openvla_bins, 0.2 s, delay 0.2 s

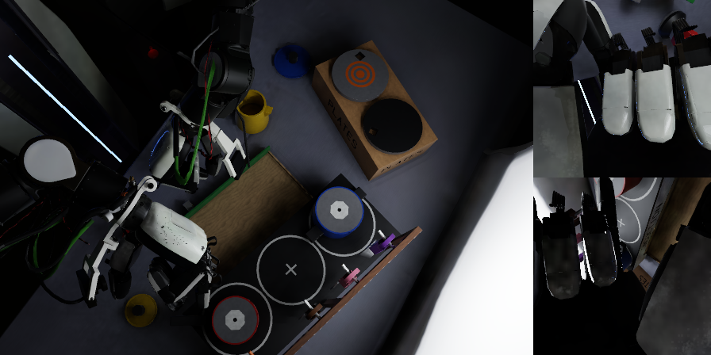R -149 171 619, -15 54 83, -99 -15 -9, 90, tips 39 129 71, 43 10 79, 22 74 7, 36 73 -8, 46 74 -26. L -108 -9 812, 15 -1 99, -86 50 13, 0, tips 46 -81 61, 45 -55 64, 24 -71 8, 36 -69 -6, 50 -67 -21. Camera 833, 0 -28 -96

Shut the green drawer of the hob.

127 129 128 129 128 129 255 128 128 128 128 128 128 128 128 128 128 128 128 128 128 128 129 133 136 128 128 129 0 128 128 128 128 128 128 128 128 128 128 128 128 128 128 128
